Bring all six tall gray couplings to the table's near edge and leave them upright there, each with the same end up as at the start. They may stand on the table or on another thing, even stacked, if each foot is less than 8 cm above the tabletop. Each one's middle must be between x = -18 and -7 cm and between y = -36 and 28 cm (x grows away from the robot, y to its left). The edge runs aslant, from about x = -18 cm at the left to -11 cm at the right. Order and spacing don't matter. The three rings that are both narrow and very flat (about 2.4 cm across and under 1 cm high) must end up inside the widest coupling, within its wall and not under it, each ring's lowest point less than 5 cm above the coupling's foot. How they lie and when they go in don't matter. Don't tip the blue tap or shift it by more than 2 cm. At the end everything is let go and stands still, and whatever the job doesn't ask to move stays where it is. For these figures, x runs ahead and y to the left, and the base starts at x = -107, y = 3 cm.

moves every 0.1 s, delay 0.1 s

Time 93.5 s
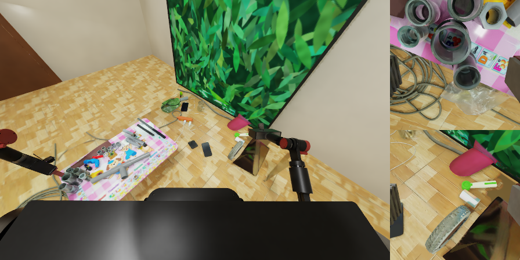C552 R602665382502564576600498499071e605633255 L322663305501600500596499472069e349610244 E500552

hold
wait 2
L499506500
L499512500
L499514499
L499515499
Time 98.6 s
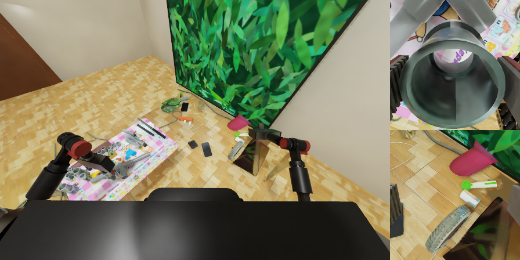C552 R602665382502564576600498499071e605633255 L390671310498600498598501480055e369626252 E500552

L531498501503499497490e514507503
L512500500e505503501
hold
hold
hold
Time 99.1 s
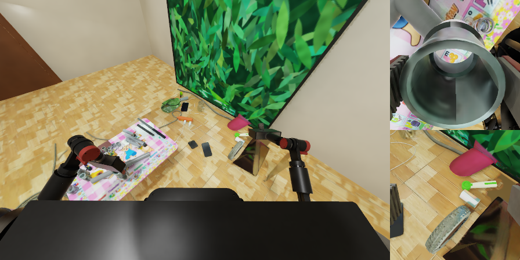C552 R602665382502564576600498499071e605633255 L398670310501600500598499481054e375628252 E500552

hold
L506502501
L511503501
L513503501
L514503502
L512503502
L511505501
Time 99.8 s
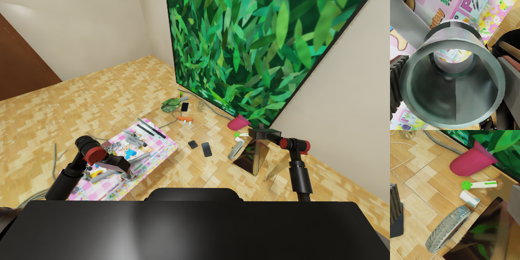C552 R602665382502564576600498499071e605633255 L405672310501600501598499480054e378630254 E500552

L511507501
L511508501
L509506501
L506509501
L505513501
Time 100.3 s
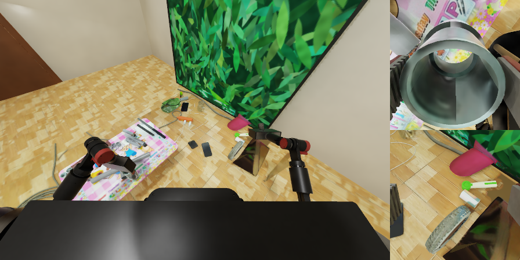C552 R602665382502564576600498499071e605633255 L409676311501600501598499481054e381631254 E500552

L503511500
L501511500
L501513500
L500514500
L499513500
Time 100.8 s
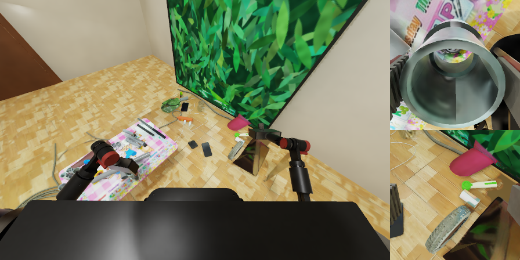C552 R602665382502564576600498499071e605633255 L411682311501600501598499481054e381631252 E500552

L500508500
L500504499
L500504500
L500505500
L500504499500501500514
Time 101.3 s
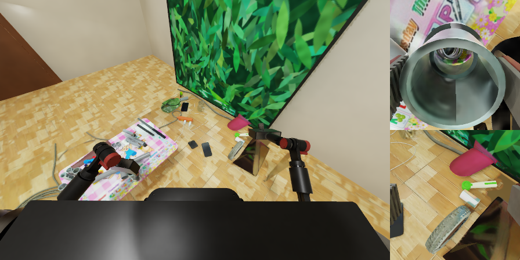C552 R602665382502564576600498499071e605633255 L411684312501600502598499481055e381631251 E500552

L500503499499501500513
L500501499499500500508
hold
hold
hold
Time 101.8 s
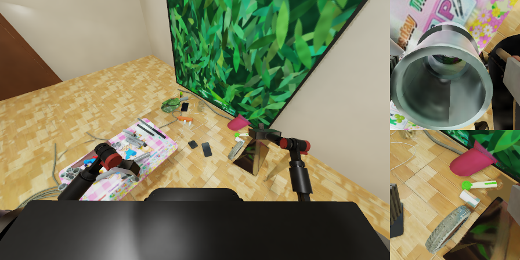C552 R602665382502564576600498499071e605633255 L411686311501600501598499480067e381631251 E500552

L500493500
L500486501
L500484501
L501484500
L500470500500500500491
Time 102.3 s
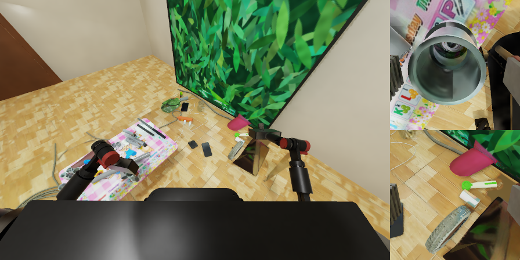C552 R602665382502564576600498499071e605633255 L410679311500600500598500480067e382631254 E500552

L500456500500500500491
L501473501
L500494501
hold
hold
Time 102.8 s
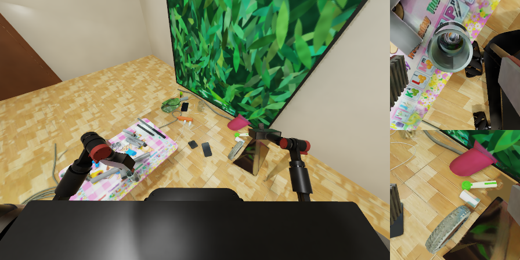C552 R602665382502564576600498499071e605633255 L410667312501600501598500480060e382630258 E500552

L497502500e499500499
L486507498498500501500e494500495
L472513496496499501500e489499490
L460517494495499501500e484498486
L449519491495499501500e480496482
L439519488495498500500e477494479
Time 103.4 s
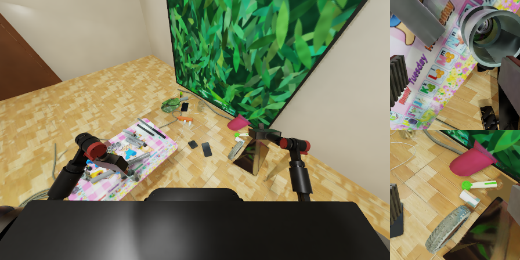C552 R602665382502564576600498499071e605633255 L394674309499600494598499481060e376629253 E500552

L431517485495497499500e475492478
L427512483497496499500e475490478
L424507482499496500500e476489477
L425502483502497499500e477487478
L428497483504497499500e479487479
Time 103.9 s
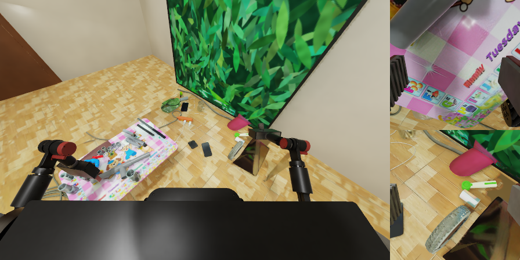C552 R602665382502564576600498499071e605633255 L354680300502600490599497486060e364623241 E500552

L434492484505497500500e482487483
L442489486505497501500e484488486
L453488489505498502500e487489489
L465490493504499501500e491492492
L480494496503500501500e495496496
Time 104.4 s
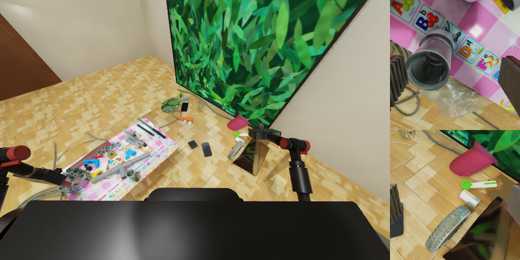C552 R602665382502564576600498499071e605633255 L325675294501600499599499489060e356618234 E500552

L493498499e499499497
hold
hold
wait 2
L500506498
L500512496
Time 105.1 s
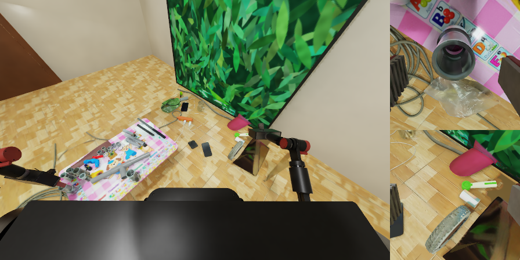C552 R602665382502564576600498499071e605633255 L323675293499600501599501489060e356617232 E500552

L500513496
L500511497
L500512499
L500514500
L500514499
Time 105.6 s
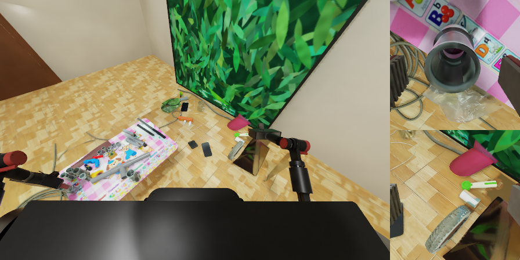C552 R602665382502564576600498499071e605633255 L323681292500600501599500489060e357618231 E500552

L500514499
L500508500
L500505500
L500506500
L500504500500500500471
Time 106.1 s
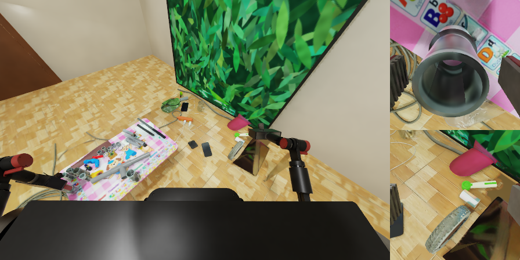C552 R602665382502564576600498499071e605633255 L323686292500600501599500489060e358619231 E500552

L500502500500500500471
L500501500500500500480
L499500500500500500489
L500500500500500500489
L500501500500500500489
L500494500
L500486500
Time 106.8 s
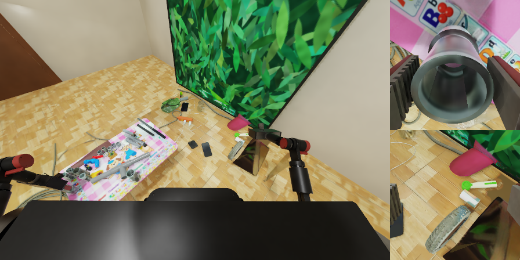C552 R602665382502564576600498499071e605633255 L324686292500600500599500489043e358618231 E500552

L500470500
L499456501
L499452501
L499452500
L499473500
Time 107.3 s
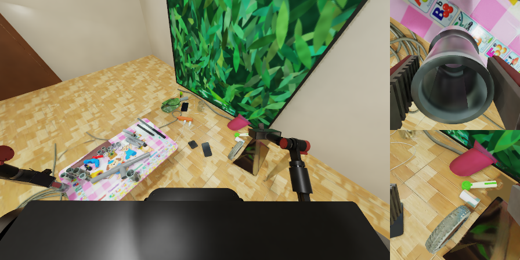C552 R602665382502564576600498499071e605633255 L323664291500600500599500489043e354616232 E500552

L500494501
hold
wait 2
L502502500499499500490e500501501
L511506501498498500490e503503502
L521510501496498501490e506507503
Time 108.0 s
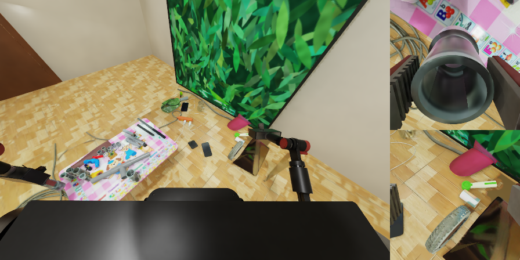C552 R602665382502564576600498499071e605633255 L325663292500600499600500491043e353615234 E500552

L531514502495497501490e510510504
L540517504495496501490e513512505
L548516505495496502490e516514506
L554514506497495503490e518515507
L560512508499495502490e520515507
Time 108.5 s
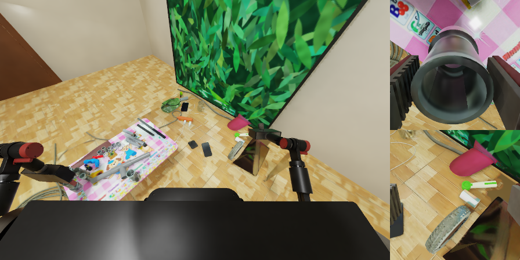C552 R602665382502564576600498499071e605633255 L348671294497599490600503499043e360621237 E500552

L563508509500496501490e521515509
L563503509502496501490e522514510
L562499508504495500490e522514508
L558496507505495499490e521512508
L552494506505496497490e519510507
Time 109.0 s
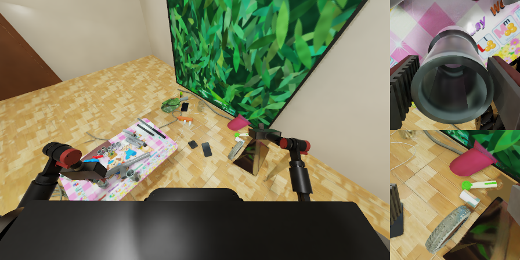C552 R602665382502564576600498499071e605633255 L382672298497600495599504510043e371628241 E500552

L542493505505496497490e516508506
L530493503504496498490e512506505
L518496502502498499490e507503503
L506499501e503501502
hold
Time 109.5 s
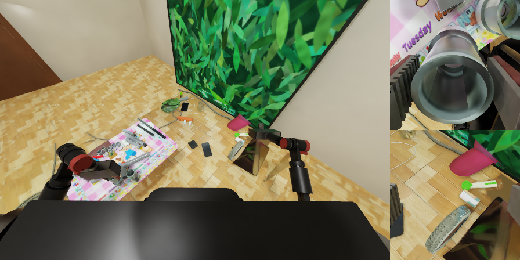C552 R602665382502564576600498499071e605633255 L396669300500600500599500515043e377631243 E500552

hold
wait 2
L500506500
L500512500
L500514500
L500515500
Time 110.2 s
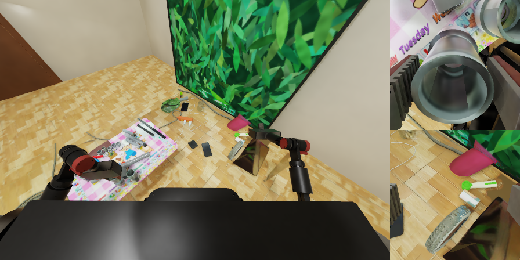C552 R602665382502564576600498499071e605633255 L396673300500600501599500515043e377631242 E500552

L501515499
L501514499
L500514500
L500511500
L500511500
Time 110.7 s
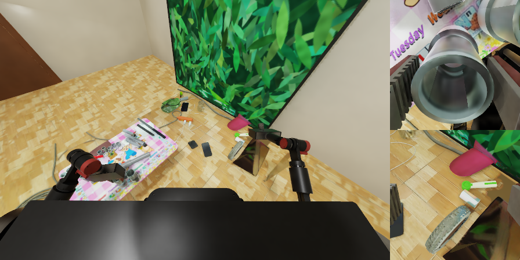C552 R602665382502564576600498499071e605633255 L396680300500600501599500516043e377631238 E500552

L500513500
L500514499
L500510500
L500507500
L500505500
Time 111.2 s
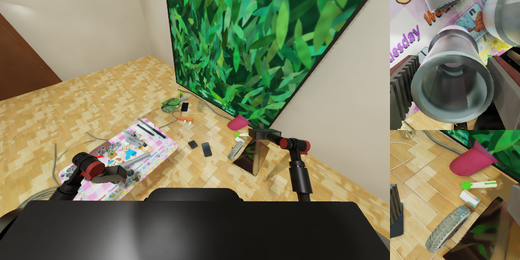C552 R602665382502564576600498499071e605633255 L396685300500600501599500516043e377631236 E500552

L500504500
L500503500500500499515
L500501500500500499515
L500500500500500500509
hold
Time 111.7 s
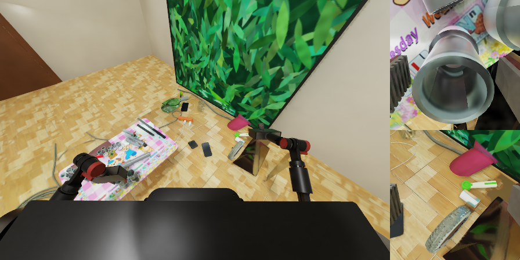C552 R602665382502564576600498499071e605633255 L396686300500600501599499516057e377631236 E500552

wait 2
L500494500
L500487500
L500484500
L500483500
L500477500500500500493
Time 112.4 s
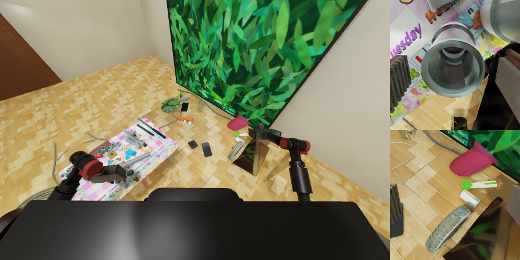C552 R602665382502564576600498499071e605633255 L396680300500600500599499515057e377631238 E500552

L500471501500500500493
L500483501
L500497501e505502502
Le505502499
hold
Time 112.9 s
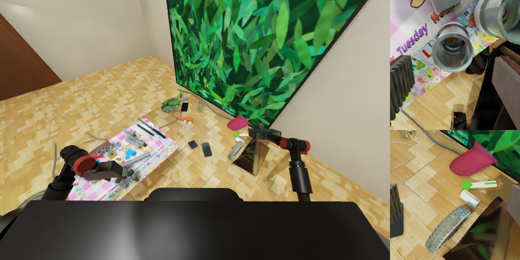C552 R602665382502564576600498499071e605633255 L396673300501600501599499515052e377631241 E500552

hold
hold
L494502502500499501500e498500500
L477508506498494502500e492497502
L456514512497488503500e486494504
L437516515497484504500e481490505
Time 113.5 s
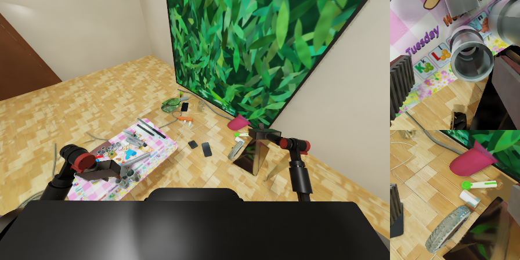C552 R602665382502564576600498499071e605633255 L386676303498600498597503525052e375629242 E500552

L425514515498480503500e478488506
L420511512500476501500e477487505
L421505510502475499500e479486505
L431501507504478498500e482488505
L447499505505482497500e486490503
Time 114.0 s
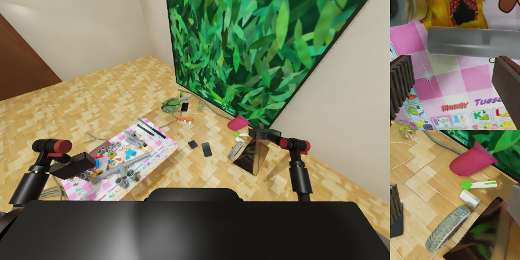C552 R602665382502564576600498499071e605633255 L345681309498600498578503562052e365624245 E500552

L468498503504489498500e492494502
L489499501501497500500e497498501
hold
hold
hold
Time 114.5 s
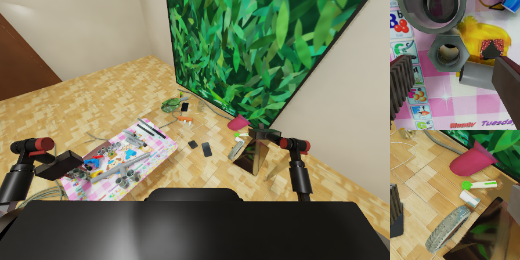C552 R602665382502564576600498499071e605633255 L337680309500600500572500569052e362621245 E500552

hold
L499506499
L498512499
L498514498
L499511498
L500512499
L500514500
